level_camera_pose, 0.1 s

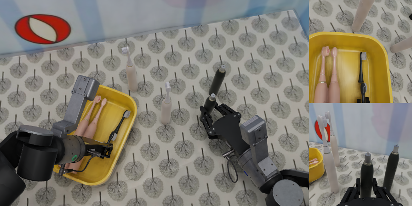R 133 746 291, -52 18 84, 85 1 53, 24. L -120 806 213, 35 90 27, 90 -24 -36, 9. Camera 837, 0 93 38, 100 0 0
R533687323448518584585501553024 L470702303535590527590476464009

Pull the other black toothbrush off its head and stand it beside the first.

R533688323448517584585501553000 L471703304535590526590475464000
